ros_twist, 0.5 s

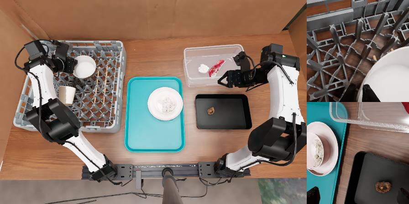R 359 -273 212, 23 49 -84, 18 -87 -46, 68. L 512 420 174, 60 -26 -76, -34 -94 5, 8. Camera 38 30 914, 32 2 -95, -3 -100 -3

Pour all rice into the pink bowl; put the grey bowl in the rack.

right_twist: {linear: {x: 0.000, y: 0.000, z: 0.000}, angular: {x: 0.00, y: 0.00, z: 0.00}}
right_gripper: {position: 0.068}
left_twist: {linear: {x: 0.013, y: 0.037, z: -0.099}, angular: {x: -0.19, y: 0.05, z: 0.06}}
left_gripper: {position: 0.000}
